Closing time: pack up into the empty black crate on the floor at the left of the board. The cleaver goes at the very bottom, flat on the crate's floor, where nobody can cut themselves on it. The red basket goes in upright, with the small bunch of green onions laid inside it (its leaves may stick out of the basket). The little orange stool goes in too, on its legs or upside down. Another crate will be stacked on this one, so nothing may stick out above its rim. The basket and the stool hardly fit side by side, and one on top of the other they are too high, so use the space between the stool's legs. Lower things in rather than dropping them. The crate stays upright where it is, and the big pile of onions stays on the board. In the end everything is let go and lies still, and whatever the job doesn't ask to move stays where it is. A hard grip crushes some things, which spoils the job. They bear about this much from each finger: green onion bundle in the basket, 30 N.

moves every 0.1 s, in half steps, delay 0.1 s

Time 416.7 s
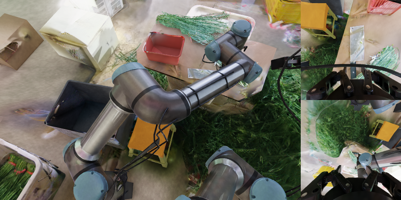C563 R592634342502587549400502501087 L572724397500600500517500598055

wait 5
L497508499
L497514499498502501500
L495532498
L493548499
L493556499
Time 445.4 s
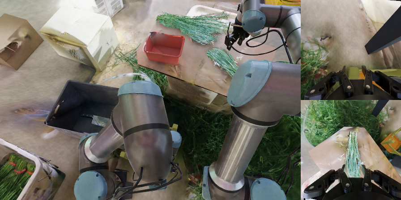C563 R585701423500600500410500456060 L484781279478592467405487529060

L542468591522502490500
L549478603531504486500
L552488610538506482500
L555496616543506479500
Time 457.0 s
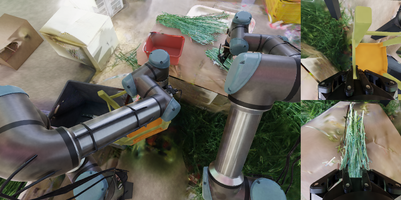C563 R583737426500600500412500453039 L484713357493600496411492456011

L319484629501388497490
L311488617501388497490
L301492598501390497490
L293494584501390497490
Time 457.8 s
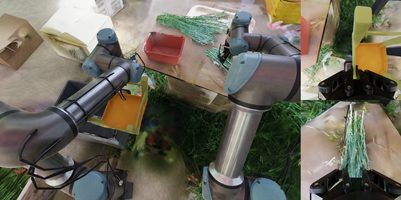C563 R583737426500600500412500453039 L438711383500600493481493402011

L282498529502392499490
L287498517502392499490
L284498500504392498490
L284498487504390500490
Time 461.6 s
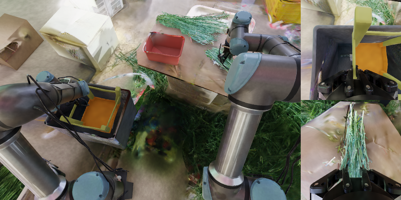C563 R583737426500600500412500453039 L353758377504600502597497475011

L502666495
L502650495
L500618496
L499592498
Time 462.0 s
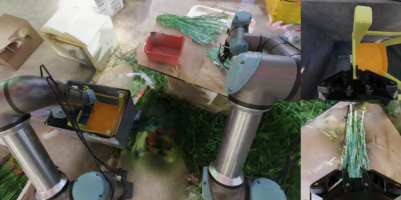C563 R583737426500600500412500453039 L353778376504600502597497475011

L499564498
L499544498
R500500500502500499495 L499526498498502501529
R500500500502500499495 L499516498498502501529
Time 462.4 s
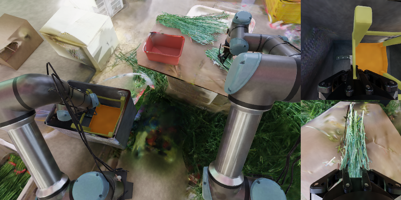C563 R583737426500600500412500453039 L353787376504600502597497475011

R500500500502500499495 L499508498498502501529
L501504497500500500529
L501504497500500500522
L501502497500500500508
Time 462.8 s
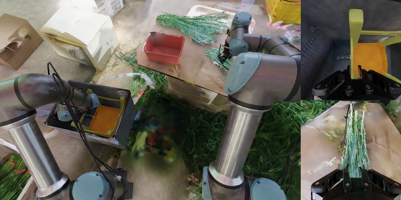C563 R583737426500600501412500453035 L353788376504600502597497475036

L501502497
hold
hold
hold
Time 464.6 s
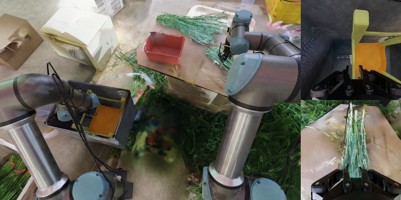C563 R583734426500600501412501453035 L353787376504600502597497475040

R492390502 L497450499
R478380505 L497438499
R462374509500498500500 L496430497
R440376514 L496418497
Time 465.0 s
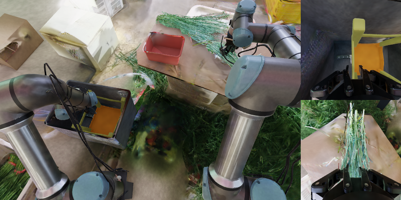C563 R582721426500600501412501453035 L353782376504600502597497475040

R421380518500496500500 L498412496
R399396523500494500500 L501402497
R380410526500494500500 L503394496
R364430530500492500500 L507390496
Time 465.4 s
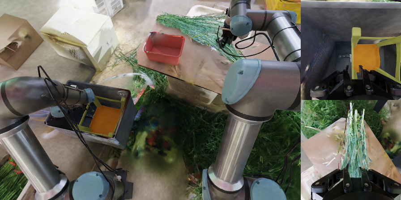C563 R574707428500600501412500452035 L353772376504600502597497475040

R352446534500492500500 L511388494
R342468535498490501500 L516388496
R334484537498490501500 L520390494
R328492538498488501500 L526392493
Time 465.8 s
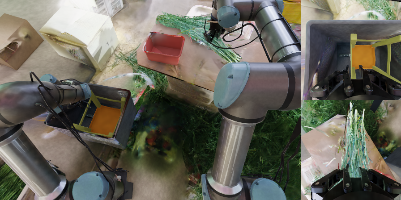C563 R557699432500600501414501449035 L354759375504600502597497475040

R324498540498488501500 L530396493
R321502539498488501500 L535398493
R320504540498488501500 L536400492
R323504538498488501500 L536408492
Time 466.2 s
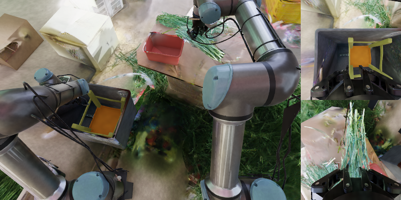C563 R537698437500600501417500445035 L357746375504600502597497475040

R328506538498488501500 L535414493
R333506535498490501500 L535422493
R339506534498490501500 L533426494
R357506529498492501500 L527440495
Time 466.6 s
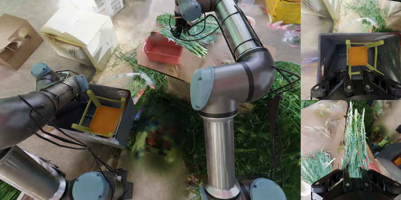C563 R516698442500600500419500441035 L362736374504600502597497475040

R373506525500492500500 L522450495
R401506519500494500500 L516462496
R423506514 L512468498
R450506509 L508478498
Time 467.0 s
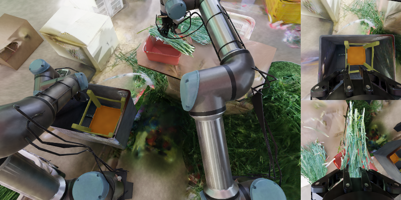C563 R501698446500600500421500438035 L364730373504600501597497475040

R471506504 L506484499
R483506502 L503490501
R491506500 L501494502
R496508500 L501496502
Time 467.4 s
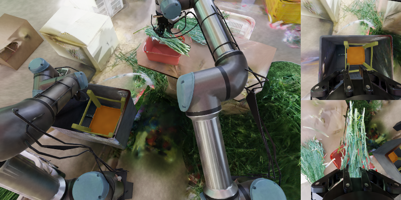C563 R496698446500600500422500438035 L365728373504600501597497475040

R497508499
R498506501
R500504500
hold
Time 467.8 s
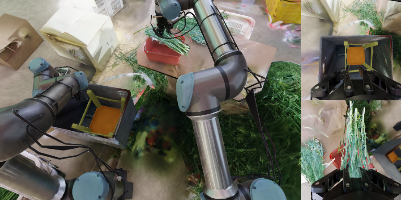C563 R496699446500600500422500438035 L365728373504600502597497475040

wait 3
R500506500 L504498500
R498514501 L508496502500496500500
R496534500500498500500 L520490507500492500500
R494552501 L532486513499488498500
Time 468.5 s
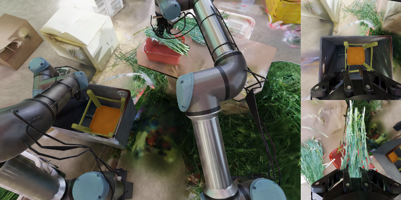C563 R496700447500600500422500438035 L366727373504600502597497475040

R491570500 L553476522499482498500
R491582500 L568466529499476498500
R496592500 L586458538501470497500
R497602499 L598452543501466497500
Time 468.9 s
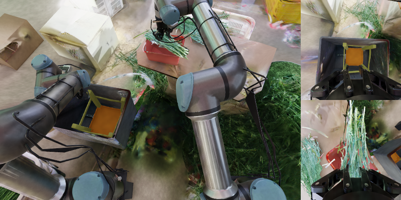C563 R495707447500600500422500437035 L371725376504600502598496482040

R504606498 L609448546501462497500
R507608496 L617444549501460497500
R512602496 L618444550501458497500
R513596495 L618444550501458497500
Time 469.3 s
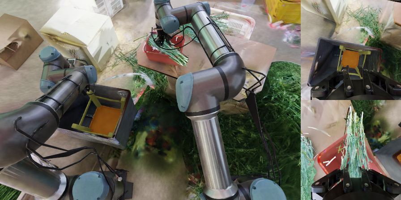C563 R495719447500600500422500437035 L383719381505600503600496497040

R516582496 L620442549501458497500
R514568497 L620442551501458497500
R510552497 L623440552501456497500
R508538498 L625440551500456496500
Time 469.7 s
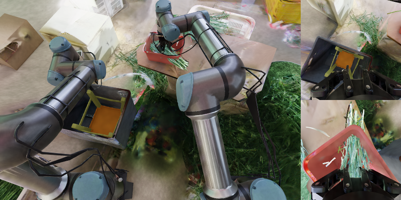C563 R496729446500600500422500437035 L398712387505600504599495515040

R505526497498500501512 L622440550500456496500
R504516498498500501512 L620442549501458497500
R504508500498500501512 L620446551501458497500
R503504501498500501512 L623448552501456497500
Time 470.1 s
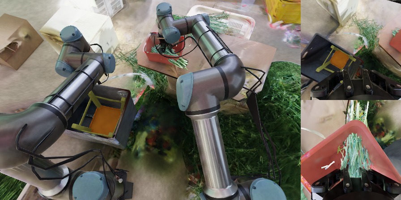C563 R497732446500600500423500437039 L412705393506600505594493532040

R502490499 L623456552501456497500
R500476500 L622464550501456497500
R502438499 L625472551501456497500
R501404497 L627478554501456497500
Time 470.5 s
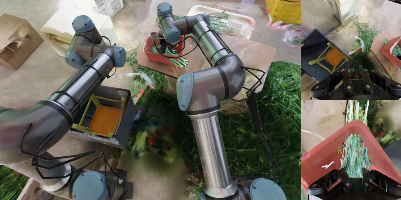C563 R497732446500600499423499437047 L427699400506600507587492549040

R506360494 L627484554500456496500
R510328490 L627488554498456496500
R530326479 L629490554498454496500
R549332469 L631492554499452498500
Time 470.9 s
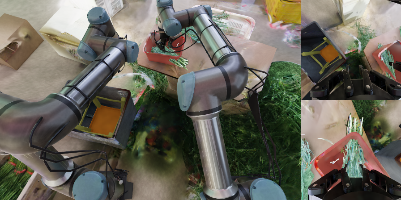C563 R498719445500600498423499437047 L442696406506600508576490564040

R590358452 L632492556501452497500
R623382436 L635492557501452497500
R656410423 L632494556501452497500
R678426413 L630494555501454497500
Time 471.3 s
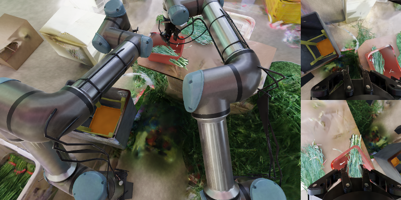C563 R507702440500600499423499437047 L457694413505599509562490578040

R692438409 L630496555501454497500
R699444405 L629496554499454498500
R702446403 L618506550499458498500
R702448403 L607514547499462498500
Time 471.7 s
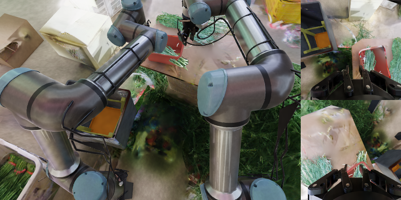C563 R530694430500600499423499437047 L473693420504599511546489588040

R699450405 L590528540499470498500
R693450408 L574540535499474498500
R684454412 L553546526499482498500
R676456417 L535550520499488498500
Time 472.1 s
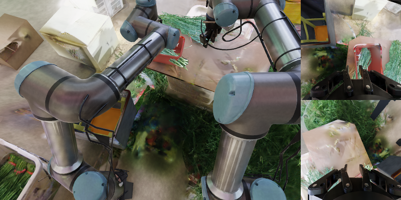C563 R554689419499600499423499437047 L484695425504599511533488594040

R643462432 L521544514500494500500
R614470446 L512540509
R573478463 L507528505
R544486476 L504520503
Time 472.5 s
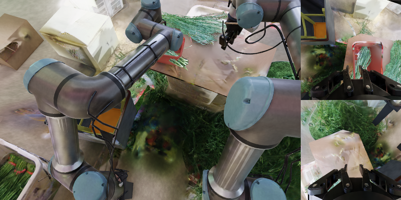C563 R572684410499600499423499437047 L488700427504599511529488595040

R525490487 L501516502
R511492492 L500512500
R505494497 L500510500
L500508500
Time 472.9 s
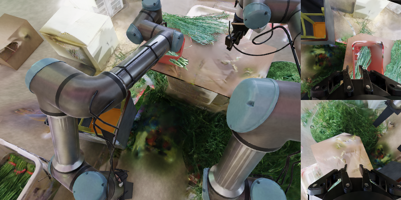C563 R576683408499600499423499437047 L488702427503599511529488595040

L500504500
R496500502
R496500502
R496500502
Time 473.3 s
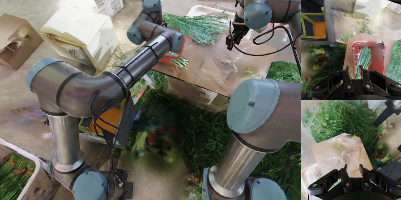C563 R576683408499600499422499437047 L488703427503599511529489595040

R496500502
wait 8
L500510500
L500518500
L501540502502502499500
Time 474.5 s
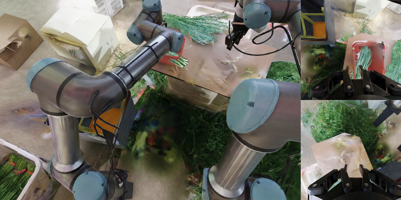C563 R576683408500600499423499437047 L488702427503599511529489595040

L499560503
L499572503
L500578504
L500568504
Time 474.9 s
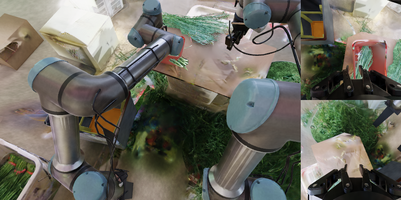C563 R576683408500600499423499437047 L488708427504599512530488595040

L500556504
L499540503500502500460
L498528501500502500460
L497518499500500500460
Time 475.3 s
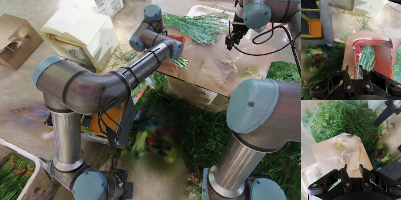C563 R576683408500600499423499437047 L489714428504599512530487594040

L497512499
L497510499500500500471
L497508499498500501485
L497508499498500501490
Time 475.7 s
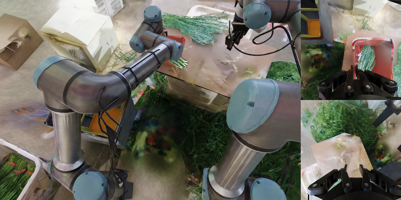C563 R576683408500600499423499437047 L489715428504599513531487594010

L497508499498500501490
L497508499498500501490
L497508499
L496508497
L496506497
L496506497
L496506497
L496506497
L496508497
L496508497
L496508497
L496506497
L496506497
L496506497
L496502497
L496498497
L494486497
L490476494
L478458489498502501490
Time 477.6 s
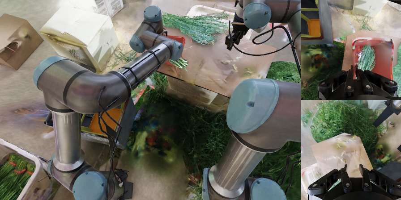C563 R576683408500600499423499437047 L488715428504599512531487594010

L470442487500504500490
L446432475500512500490
L424428464500520500490
L389440446500534500490
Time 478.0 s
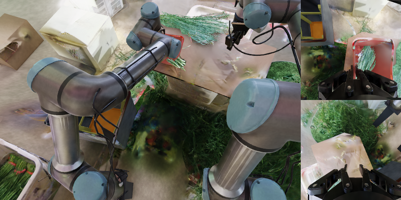C563 R576683408500600499422499437047 L485709426504599511533488594010

L365448434498546501490
L343466423499558503490
L330480416499568503490
L323490411499572503490
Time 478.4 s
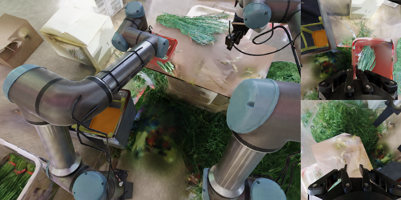C563 R576683408500600499422499437047 L470703419505599510548489587010

L319498409499576503490
L313500405499580503490
L307504402500582504490
L301506400500584504490
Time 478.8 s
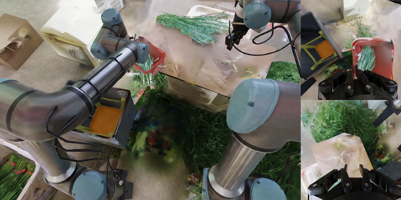C563 R576683408500600499422499437047 L448702409506600508573490568010

L297508398500586504490
L303512399499582503490
L307518402499578503490
L312524403497572504490
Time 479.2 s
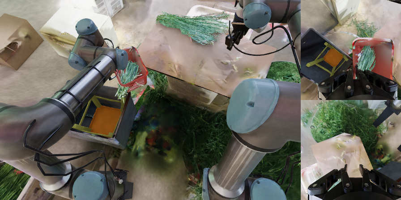C563 R576683408500600499422499437047 L424703397507600505592492538010

L315532404497568504490
L312540403497566504490
L309548403499564503490
L318558407499560503490
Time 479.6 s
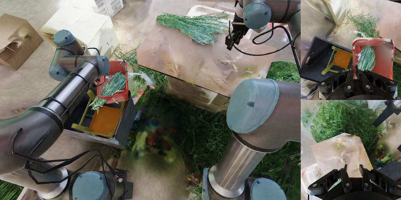C563 R576683408500600499422499437047 L401707386506600502599493510010

L327568411499556503490
L355572424499546503490
L376576435499538503490
L410574451501528502490
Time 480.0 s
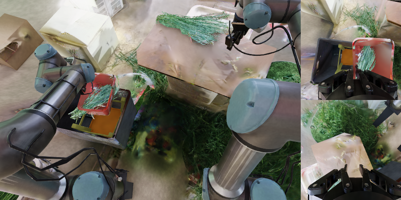C563 R576683408500600499422499437047 L381714375506600500599495487010

L435570464500520500490
L459560479500512500490
L477550487500508500490
L487534493
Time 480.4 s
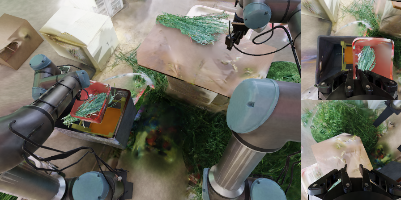C563 R576683408500600499422499437047 L372723371505600500597495477010

L494522497
L496512497
L499506498
hold
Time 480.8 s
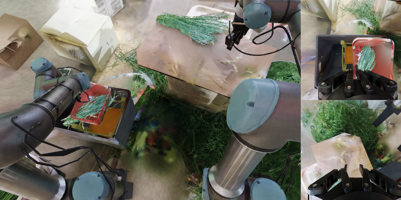C563 R576683408500600499422499437047 L371726370505600500597495476010

hold
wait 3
L498508501
L496520502
L495544503498498501490
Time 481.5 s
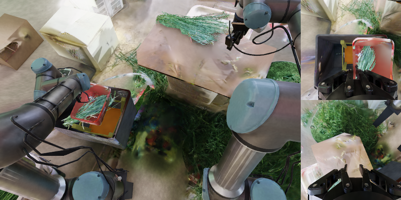C563 R576683408500600499422499437047 L371726370505600500597495476010

L491568505
L490600507498496501490
L487626509
L487648509
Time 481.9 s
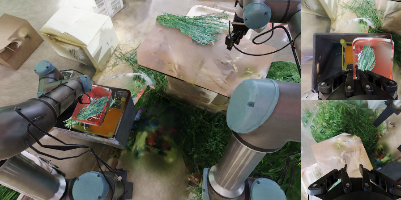C563 R576683408500600499422499437047 L370734371505600499597495477010

L486664508
L486672508
L485678506
L487670505
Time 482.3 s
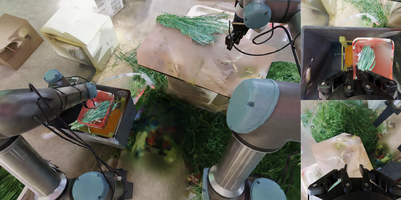C563 R576683408500600499422499437047 L368752372505600499597495478010

L487662505
L488646504
L489634506
L490622507
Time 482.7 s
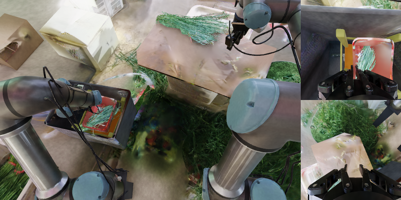C563 R576683408499600499422499437047 L367772372505600499597495478010

L492612506
L494598506
L493586504
L495570503
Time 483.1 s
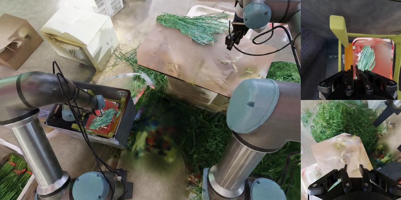C563 R576683408499600499422499437047 L366785373505600499597495478010

L495558503
L495544503
L496532502
L496520502501500502514
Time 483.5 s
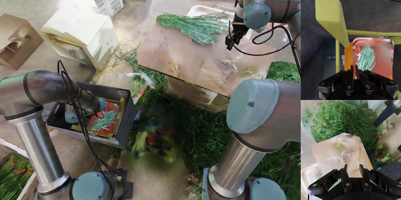C563 R576683408499600499422499437047 L365793373505600499597495478010

L498512501501500502512
L499508503501500502512
L501504502500500500512
L501502502500500500508
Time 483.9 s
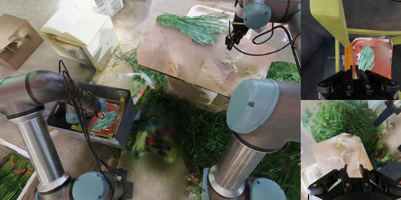C563 R576683408499600499422499437047 L365795373504600499597496478018

hold
hold
hold
hold
